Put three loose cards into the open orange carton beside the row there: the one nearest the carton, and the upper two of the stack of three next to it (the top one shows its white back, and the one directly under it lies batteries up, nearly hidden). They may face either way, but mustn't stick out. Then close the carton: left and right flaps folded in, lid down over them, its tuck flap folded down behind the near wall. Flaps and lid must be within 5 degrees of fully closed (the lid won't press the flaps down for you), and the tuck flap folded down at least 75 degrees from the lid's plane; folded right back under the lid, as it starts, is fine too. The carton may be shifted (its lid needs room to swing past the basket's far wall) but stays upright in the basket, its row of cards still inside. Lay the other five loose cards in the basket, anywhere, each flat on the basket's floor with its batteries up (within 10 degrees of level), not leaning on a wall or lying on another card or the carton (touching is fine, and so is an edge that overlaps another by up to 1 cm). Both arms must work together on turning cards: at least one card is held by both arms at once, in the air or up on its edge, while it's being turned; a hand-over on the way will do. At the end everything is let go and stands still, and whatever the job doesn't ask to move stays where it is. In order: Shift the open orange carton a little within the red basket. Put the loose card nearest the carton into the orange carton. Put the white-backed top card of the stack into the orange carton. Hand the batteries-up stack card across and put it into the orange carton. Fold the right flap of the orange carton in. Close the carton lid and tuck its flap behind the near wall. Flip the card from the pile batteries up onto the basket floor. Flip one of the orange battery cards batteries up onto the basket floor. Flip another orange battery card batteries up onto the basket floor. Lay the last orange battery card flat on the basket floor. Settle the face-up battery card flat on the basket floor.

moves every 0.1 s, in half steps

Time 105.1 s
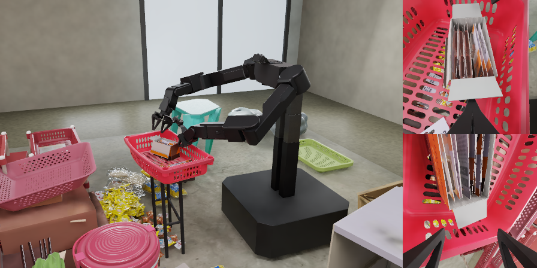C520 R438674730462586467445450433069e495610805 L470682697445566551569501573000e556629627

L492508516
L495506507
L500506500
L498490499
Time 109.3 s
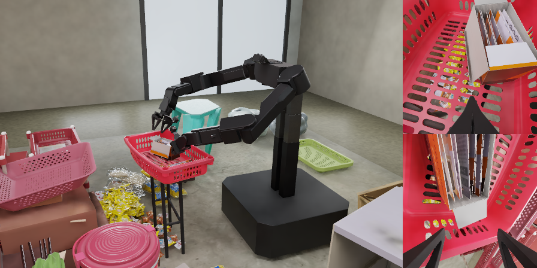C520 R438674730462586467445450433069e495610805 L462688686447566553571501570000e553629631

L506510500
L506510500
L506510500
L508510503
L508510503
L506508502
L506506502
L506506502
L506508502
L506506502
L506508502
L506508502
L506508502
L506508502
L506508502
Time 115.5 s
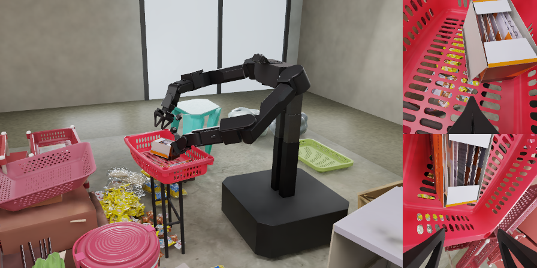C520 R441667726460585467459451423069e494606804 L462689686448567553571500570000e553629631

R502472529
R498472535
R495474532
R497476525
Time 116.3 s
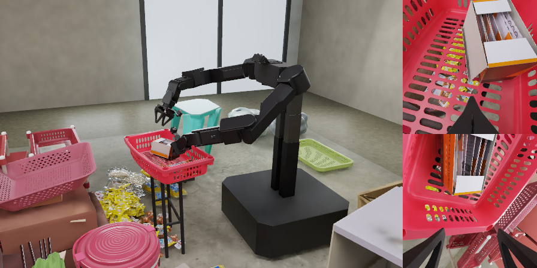C520 R441664732460585466459450424069e496603810 L462689686448567553571500570000e553629631

R498482518
R499484515
R500486511
R500486513
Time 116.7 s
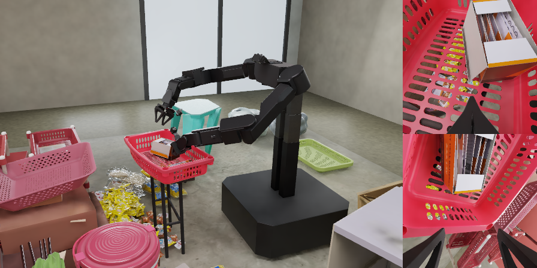C520 R441663733460585466459450424069e496603811 L462689686448567553571500570000e553629631

R498486512
R498486512
R498486512
R498486512
R498486512
R498490510
R501496504
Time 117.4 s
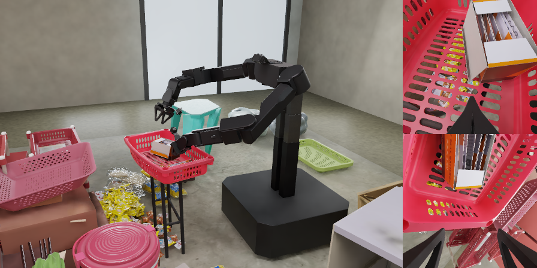C520 R440662734459585466459450424069e496602812 L462689686448567553571500570000e553629631

hold
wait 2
L500516506500498500500
L500532511500494500500
L500548519
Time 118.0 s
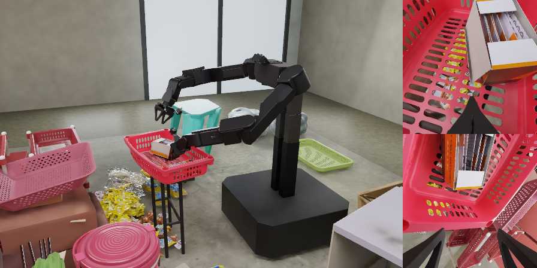C520 R441662734459585466459450424069e496602812 L461692687446566552570501572000e552630633

L499552521
L494534511
L490524505
L489522502
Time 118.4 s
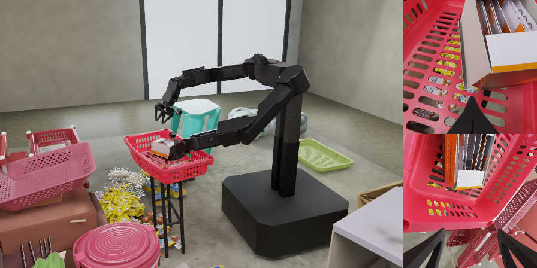C520 R441662734459585466459450424069e496602812 L460698690446566552570500572000e549633638

L492520505
L492514510
L492510505
L492510505
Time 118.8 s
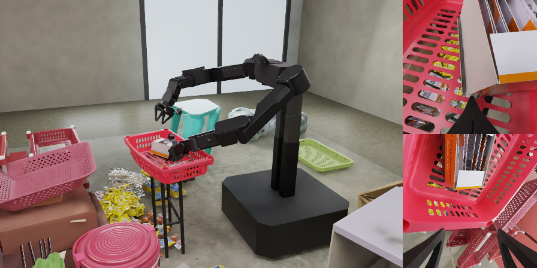C520 R441662734459585466459450424069e496602812 L458700692446566552570500572000e547633641

L492504504
L492502504
L490500505
L490498505
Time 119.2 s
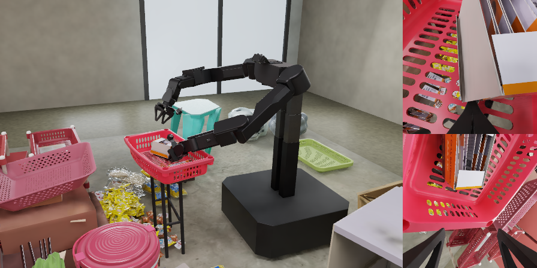C520 R441662734459585466459450424069e496602812 L457702694447567552569500572000e546633643

L492498504
L494498500
L494498498
L494496498
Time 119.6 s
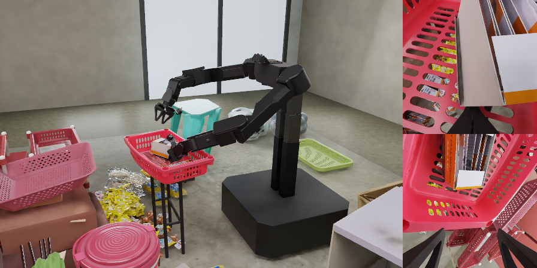C520 R441662734459585466459450424069e496602812 L457702694447567552569499572000e545634645

L496496499
L496496499
L496496499
L496496499
L498496499
L498494499
L498494499
L498494499
L496496499
L496496499
L498494499
L486488493
L476482485
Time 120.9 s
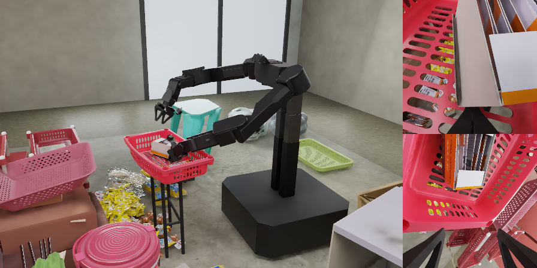C520 R441662734459585466459450424069e496602812 L457702694448567553570499571000e545633645

L464470476
L460460475
L465450479
L469444487
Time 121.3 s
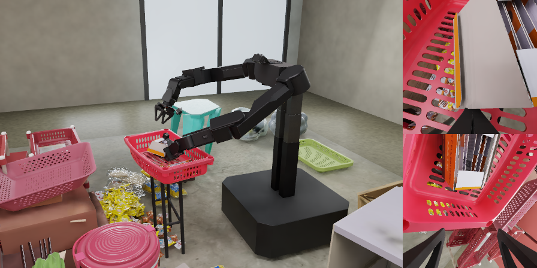C520 R441662734459585466459450424069e496602812 L452698690448569551571501571000e542629647

L475438493
L476432496507498505500
L480426497507498505500
L484422498507500505500
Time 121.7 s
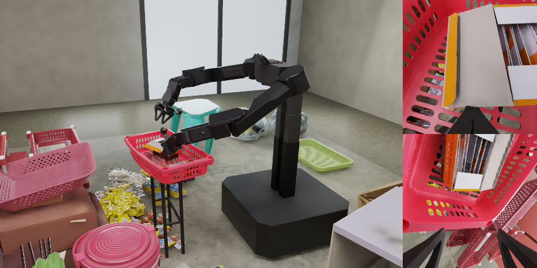C520 R441662734459585466459450424069e496602812 L450690690449569551571501571000e541625645

L490420503507500505500
L494420511507498505500
L503422527506500506500
L509424539507500505500
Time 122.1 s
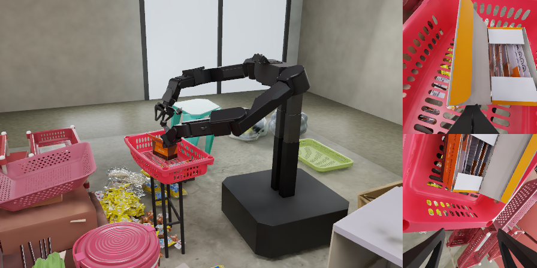C520 R441662734459585466459450424069e496602812 L450681692448570549569501572000e543624641

L515434552507502505500e517512483
L519446560507504505500e514518490
L523476559507502505500
L535514562
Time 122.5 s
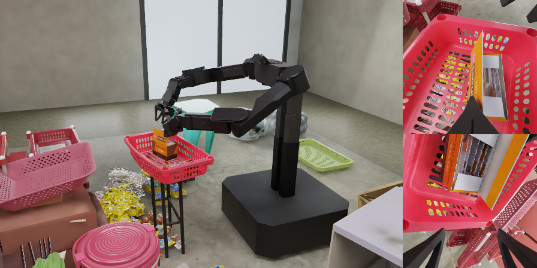C520 R441662734459585466459450424069e496602812 L452671702445566551569501573000e544625640

L533534555
L525534556
L513534547
L512536538
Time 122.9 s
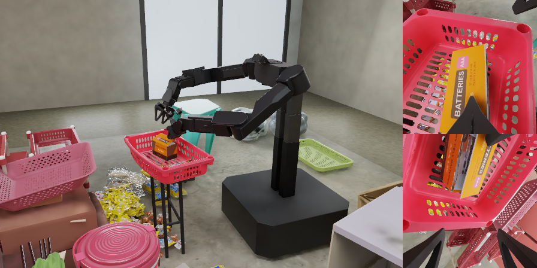C520 R441662734459585466459450424069e496602812 L455677711446566552570501571000e544630643

L507536517
L504536501
L502528494
L504520499
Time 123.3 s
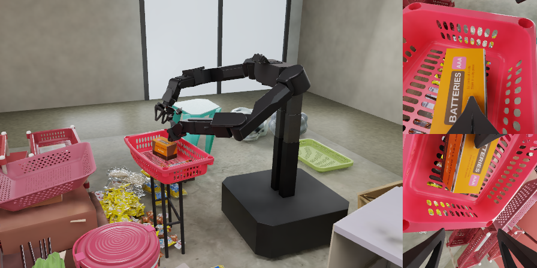C520 R441662734459585466459450424069e496602812 L455680712446566552570501572000e544632645

L505514504
L505512504
L506512502
L504510501
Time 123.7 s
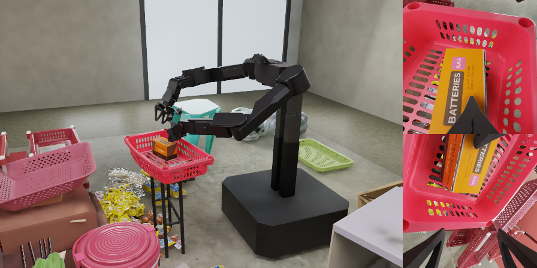C520 R441662734459585466459450424069e496602812 L455681712446566552570501571000e544632645

L506490502
L506470502
L518464485501500498500
L531468468501498498500
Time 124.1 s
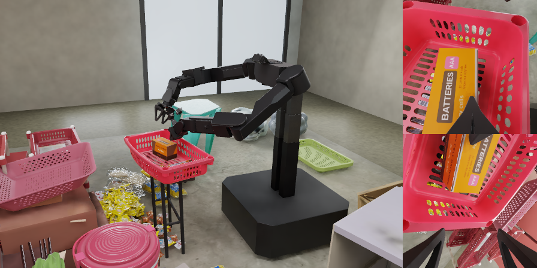C520 R441662734459585466459450424069e496602812 L458679713448569551571502570000e545632644

L536480443499492496500
L536488443500492494500e544512450
L534492464502496494500e536516464
L531498479504498495500
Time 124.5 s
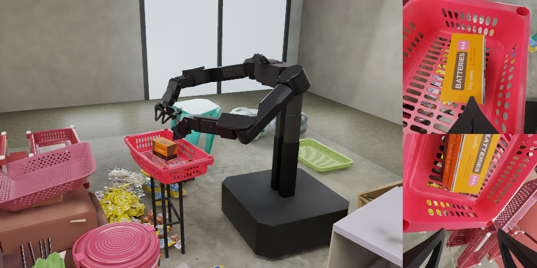C520 R441662734459585466459450424069e496602812 L463677704448571547568502573000e550632636

L527502478501498496500
L519502471501496496500
L518504473501496496500
L518504479501496496500
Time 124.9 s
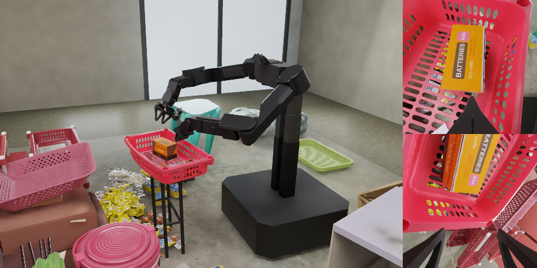C520 R441662734459585466459450424069e496602812 L466677701449573545568502574000e553633633

L518504481
L518502481501496496500
L517504476501494496500
L514502484
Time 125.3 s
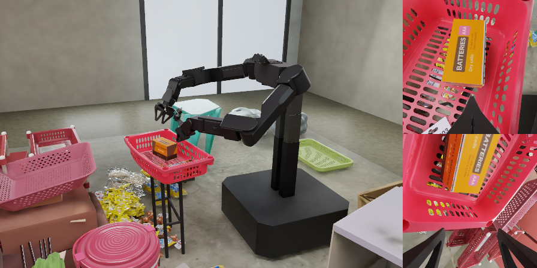C520 R441662734459585466459450424069e496602812 L468677699449574543567503575000e554633632

L509502486
L506502489
L506500489
L506502489
L506500489
L506500489
L506500489
L506500489
L506500489
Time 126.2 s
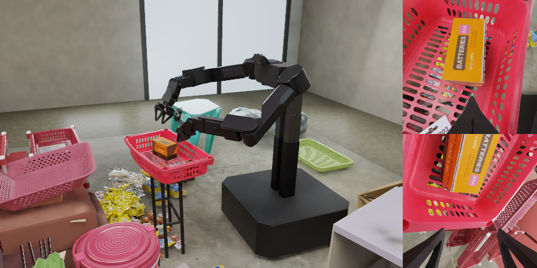C520 R441662734459585466459450424069e496602812 L468677699448574543566502575000e555633631

L505502491
L504502495
hold
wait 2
L491524497
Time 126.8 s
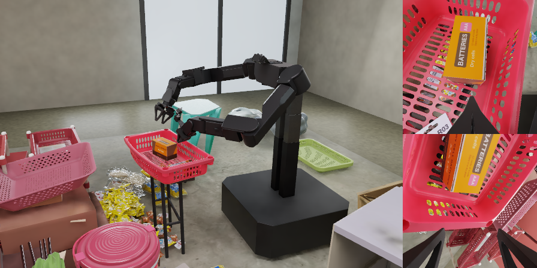C520 R441662734459585466459450424069e496602812 L469677698448573545566501575000e556634631

L479548493
L472570488
L471572498495500496500
L474560518494502498500
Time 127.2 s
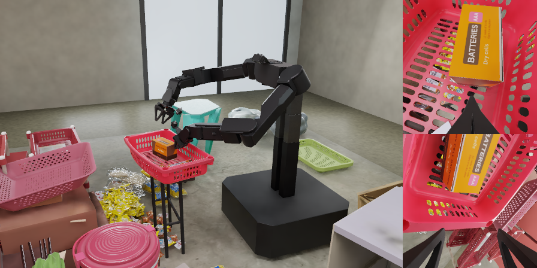C520 R441662734459585466459450424069e496602812 L464687696448572546565499576000e554635634

L473548522
L475532529
L476526532494502498500
L473512539494502500500
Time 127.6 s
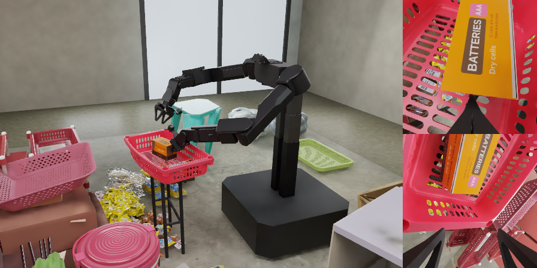C520 R441662734459585466459450424069e496602812 L460692700449573545565498576000e549636641

L468506542493502502500
L468500552495506502500
L464494553495506502500
L463488544494504504500
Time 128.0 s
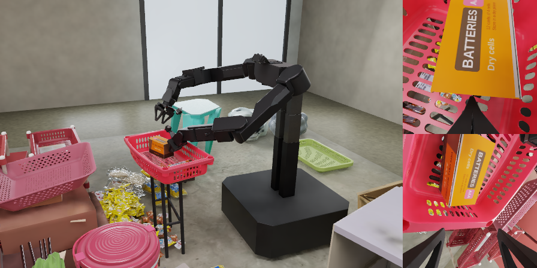C520 R441662734459585466459450424069e496602812 L456694707450574546565496576000e545636648

L466488536494502504500e473492546
L473490527494502504500e480494533
L479490524
L494472511
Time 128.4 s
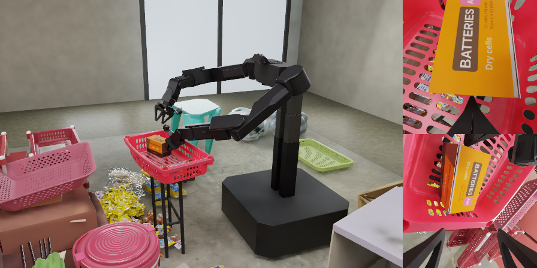C520 R441662734459585466459450424069e496602812 L454695710450575544565498576000e543636652

L504448501
L509426499500506506500
L508426484500502506500
L499448485
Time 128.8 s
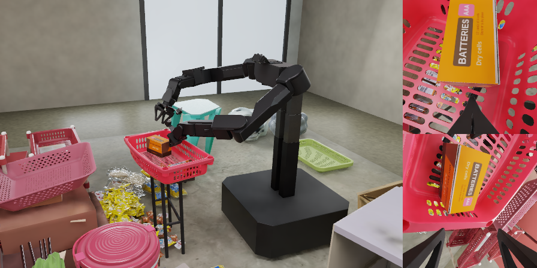C520 R441662734459585466459450424069e496602812 L457687708451575544565499576000e545635647

L492462499500502506500
L491476507
L490480505
L490480505
L490480503
L490480503
L489480502
L489482502
L489482502
L489482502
L489482502
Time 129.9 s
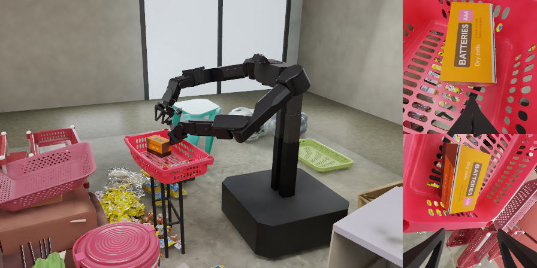C520 R441662734459585466459450424069e496602812 L457685708450575544566499575000e545635646

L489482502
L490486503
L496492501
L499498504
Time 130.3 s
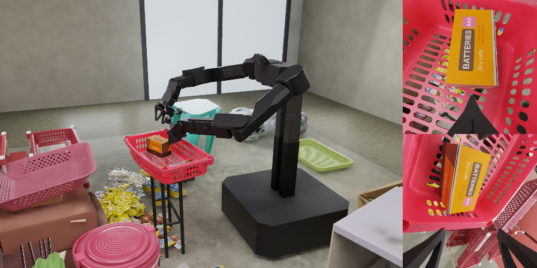C520 R441662734459585466459450424069e496602812 L456683708449574544566500575000e545634645

L499498504
hold
L501498504
L501498504
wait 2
L502496471501492492514
L506492443502482484512
L502484429502478488511
L503484416502478488500
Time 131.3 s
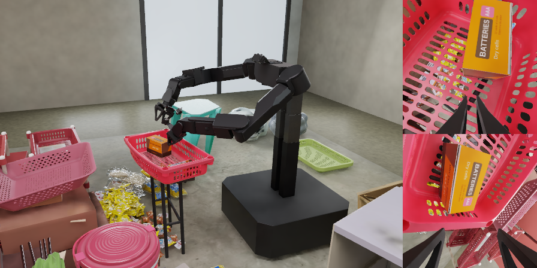C520 R441662734459585466459450424069e496602812 L457682699453579539556493582012e547633642

L506486417502478484500
L505486427500480487500
L503482427500480487500
L506484424501478485500
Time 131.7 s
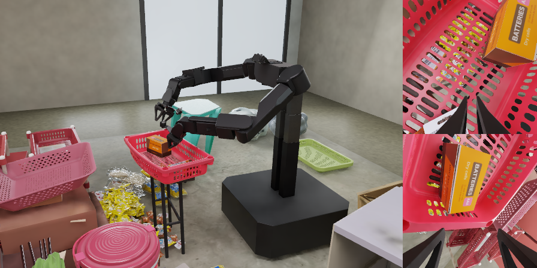C520 R441662734459585466459450424069e496602812 L459681686458584533542486589012e550632637

L504484425500478487500e519500477
L504484423503478486500e519500477
L504488423503476486500
L509496422501478485500
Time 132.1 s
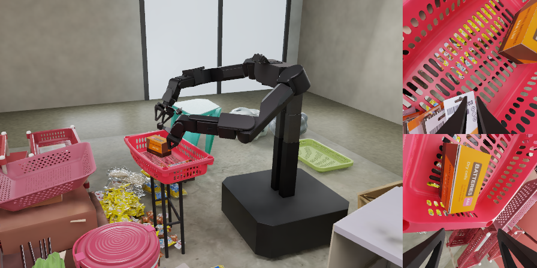C520 R441662734459585466459450424069e496602812 L460678674463588530528480594012e552631633

L508492414499476485500
L505488408500474483500
L505488417501476485500
L505490415501476485500
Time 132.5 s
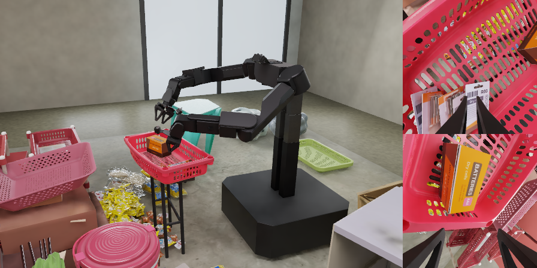C520 R441662734459585466459450424069e496602812 L462676660469592525511477597012e553628630

L508492412502474482500
L507492415500476483500
L504494423500478487500
L504500436500480489500
